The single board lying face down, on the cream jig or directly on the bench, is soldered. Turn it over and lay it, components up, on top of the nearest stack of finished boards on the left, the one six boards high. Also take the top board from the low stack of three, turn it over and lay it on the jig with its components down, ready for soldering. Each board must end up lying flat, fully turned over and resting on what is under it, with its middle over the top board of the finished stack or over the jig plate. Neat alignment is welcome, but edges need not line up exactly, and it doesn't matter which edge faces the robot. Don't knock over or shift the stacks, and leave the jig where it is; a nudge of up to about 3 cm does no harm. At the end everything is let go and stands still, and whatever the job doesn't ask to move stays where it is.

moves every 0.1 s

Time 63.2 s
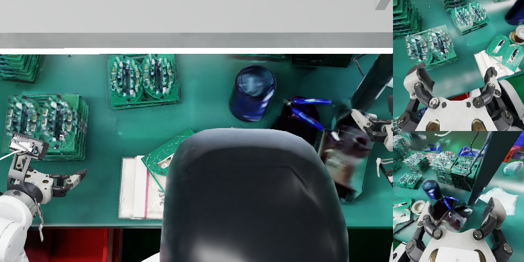C568 R592735366475528593596499527120e587755245 L424758339525558577595498470120e430744218

L508505500503505505490
L517510499505510509490
L524515497505513510482
L524516497506513511487
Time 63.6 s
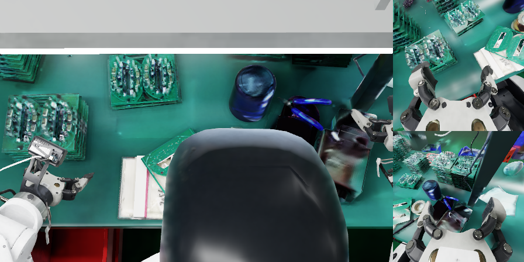C568 R592735366475528593596499527120e587755245 L430761340528556578589515457104e430742216

L524515496507514511481
L524515496506514511487e479486487
L523515495506514511481e469482489
L523516494506515512487
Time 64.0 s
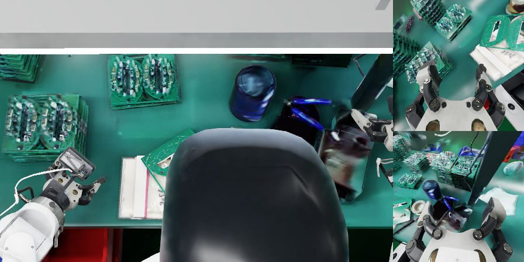C568 R592735366475528593596499527120e587755245 L438765339533553578577533445084e425738211

L522516494506514511481
L521514494506514511487
L520513493506514512480e472485502
L520513494506514512486e471486504
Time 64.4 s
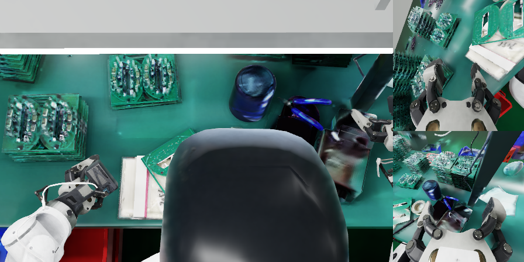C568 R592735366475528593596499527120e587755245 L447771338540552576554553435057e416733211

L520514492506515512481
L519512493506514511487
L518512493506514511481
L518511493507515511486
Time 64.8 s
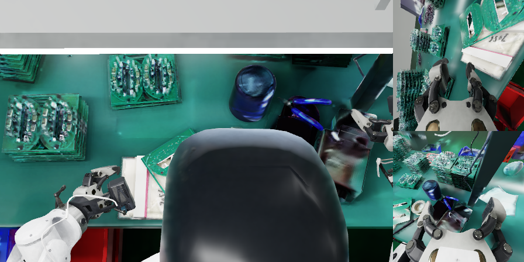C568 R592735366475528593596499527120e587755245 L454775336546552572530567432034e407729214

L517510493507515512490
L516510493507514512500
L516509493507514511500
L516509492507514511500
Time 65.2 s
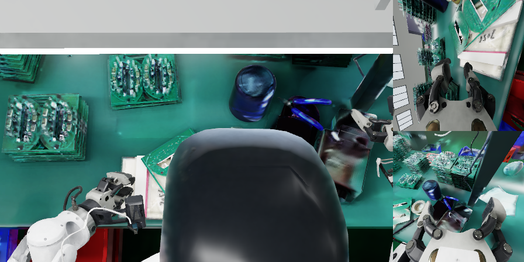C568 R592735366475528593596499527120e587755245 L460779333551553567503577437028e400726218

L516509493508514511500
L516509492507515511500
L515509492507515511500
L514508493508514511500
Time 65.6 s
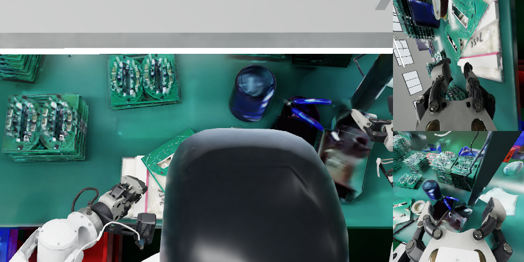C568 R592735366475528593596499527120e587755245 L466782331555555562477582448028e395724224

L514508492508514511500
L514508491508514511500
L508505495504508506500
L505506500
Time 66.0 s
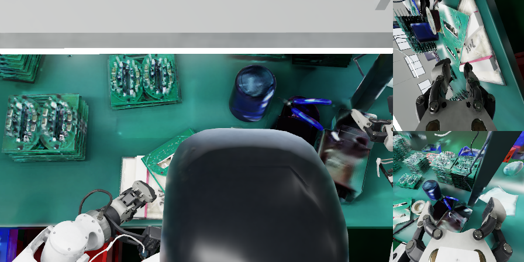C568 R592735366475528593596499527120e587755245 L471785328557557559460582459028e393723228

L504508504
L505508504e500504509
L505506504e499503510
L503505503
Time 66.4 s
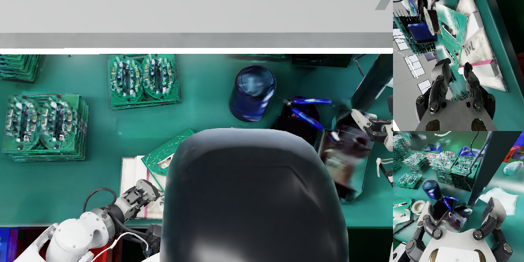C568 R592735366475528593596499527120e587755245 L472788330558557558460582459028e393725231

L503505503
L503505503
L503505503
L502505502
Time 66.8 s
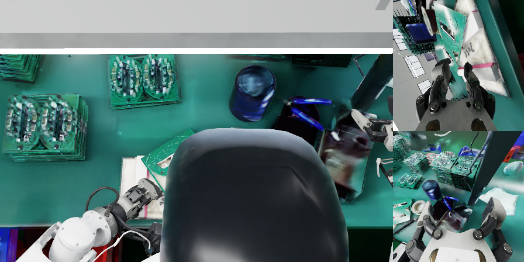C568 R592735366475528593596499527120e587755245 L473789331557557559460582459028e394726232

L501503501e498499506
Le497498505
hold
hold
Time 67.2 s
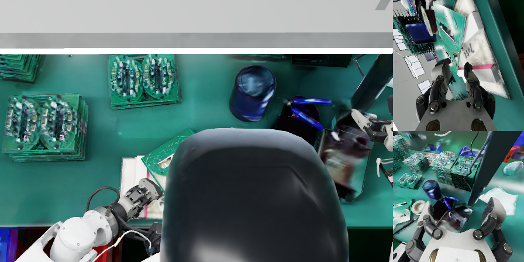C568 R592735366475528593596499527120e587755245 L473790331558557559460582459028e394726233

hold
L504504504
L508508507
L510510509
L510509509
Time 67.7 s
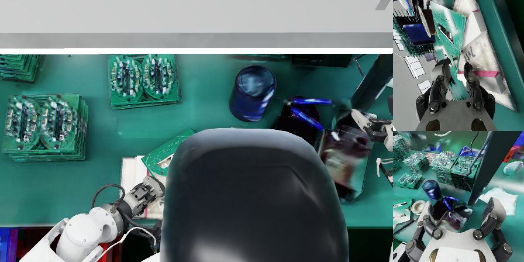C568 R592735366475528593596499527120e587755245 L476793334557557559460582459028e396730235

L510508509e505508513
L511508510e504507515
L511505510
L510502510502500499500
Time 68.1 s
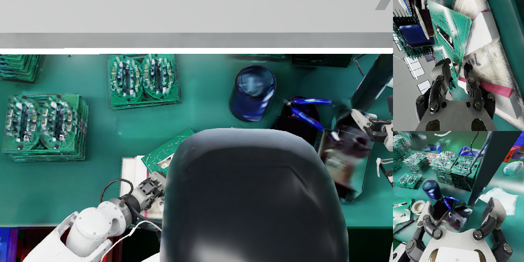C568 R592735366475528593596499527120e587755245 L480795338558557559461582459028e399733240

L506497506505500495493
L503495502508500491493
L500495499509500489486
L498495499510500489489e498498497
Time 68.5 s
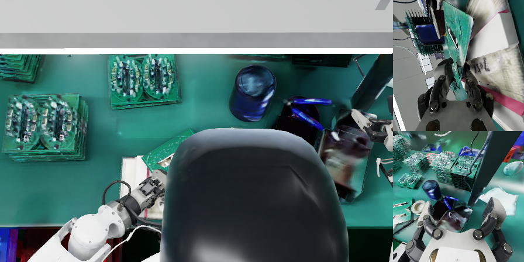C568 R592735366475528593596499527120e587755245 L482793339564543564470590469018e400734239

L497495499511500489483e499499500
L498496498511500489488
L499496498507500492500
L500498497504500495500
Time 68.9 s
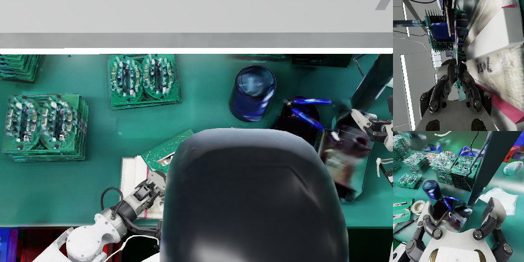C568 R592735366475528593596499527120e587755245 L481789339569521570485598485004e400735238

L500490499503500496500
L500487499502500497500
L499477499
L498470499e484484500
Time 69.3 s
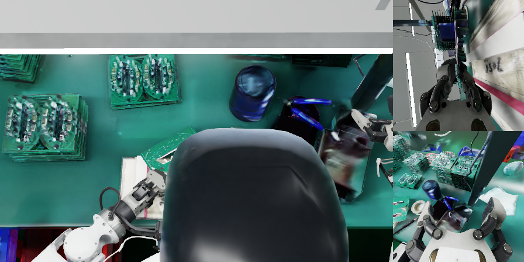C568 R592735366475528593596499527120e587755245 L481783339569518570488598487004e399733237

L499479499e488488501
L501492499
L501499499
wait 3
L497496501496498494498
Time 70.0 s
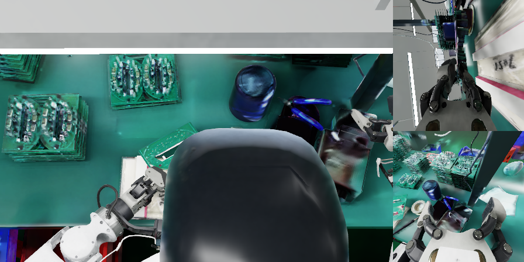C568 R592735366475528593596499527120e587755245 L481779339569517570490599486004e396730237

L492492503492496488498
L489490505491496486498
L488490506490496485498
L488490506490496485498
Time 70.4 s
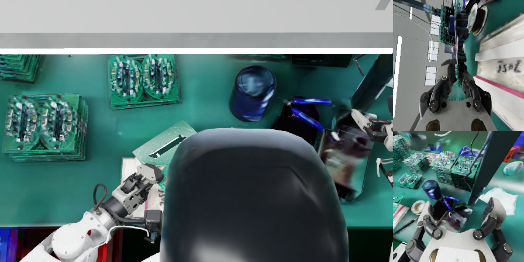C568 R592735366475528593596499527120e587755245 L477775340568512572513595472004e396730236

L488490506490496485498
L487490506490496485498
L487490506490496484498
L488491505490497484498
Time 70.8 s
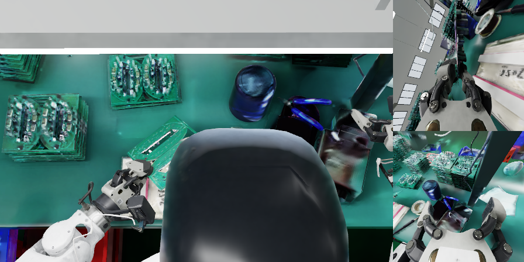C568 R592735366475528593596499527120e587755245 L472771342566506575537583460004e395729235

L487491505491497485498
L486492505491496485498
L487492505490496484498
L487492505490497484498
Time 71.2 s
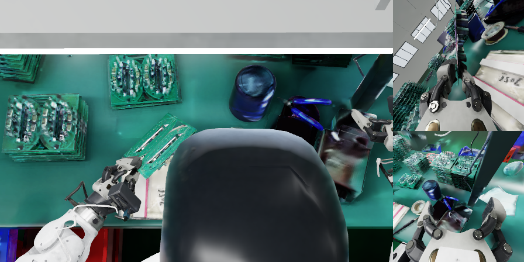C568 R592735366475528593596499527120e587755245 L467768344563501577558565451004e395728233

L486491505491497484498
L486491506491497484498
L486492505490497484498
L486492505491497484498
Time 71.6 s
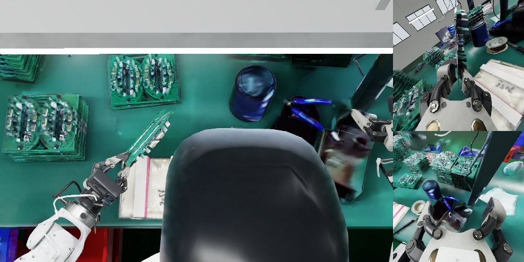C568 R592735366475528593596499527120e587755245 L462764346560497580574541446004e396728231

L486491505491497484498
L486492505491497484498
L486491505492497483498
L485492504492497483498
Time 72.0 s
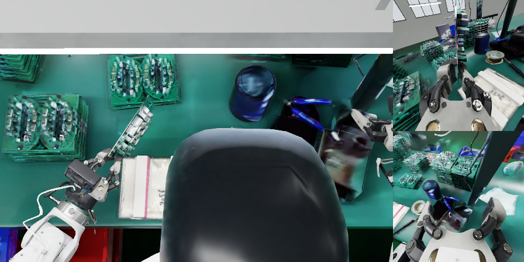C568 R592735366475528593596499527120e587755245 L456761348555493583583514446004e396728229

L484493505491497483498
L484494505491497484498
L484493505492498484498
L484493504492498483498e506503492
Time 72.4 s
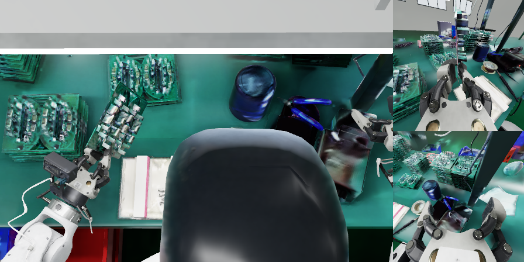C568 R592735366475528593596499527120e587755245 L451758349551491586585488448004e396727228

L483495504492497483498e506503492
L482496504492496483498
L482496505492497484498
L482497505492497483498
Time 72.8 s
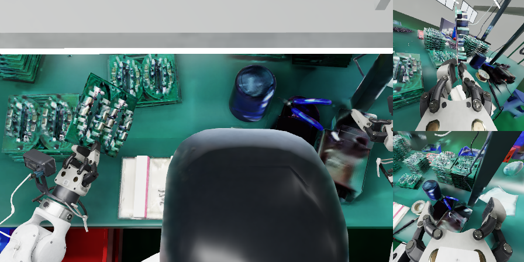C568 R592735366475528593596499527120e587755245 L443756351544488589579457456004e398728225

L482497504492497483498
L481499504492497483498
L481499504492497483498
L480500504493497484498
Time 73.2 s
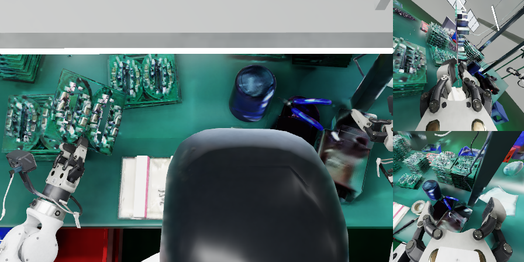C568 R592735366475528593596499527120e587755245 L435755352536488592566433466004e398727224

L480501504493497484498
L478503504492497483498e502501497
L478503504493497483498e502501497
L477504504493496483498
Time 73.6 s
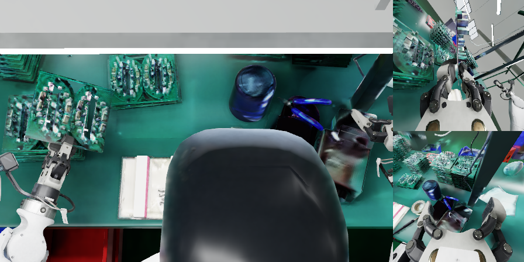C568 R592735366475528593596499527120e587755245 L428756354530489595549417475004e398727223

L477506503493496483498
L476508503493496484498
L475510504492496484498
L474511504493496484498
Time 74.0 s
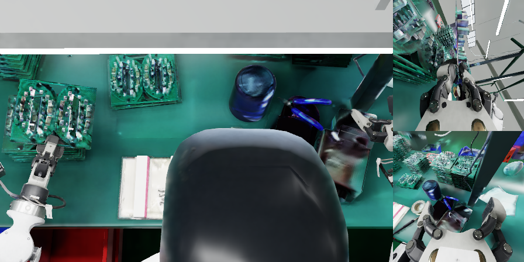C568 R592735366475528593596499527120e587755245 L417760355521494598523403489004e397726224

L475512504493496485498
L484507503496497491498
L487505503497498493498e504504500
L486507503497498492498
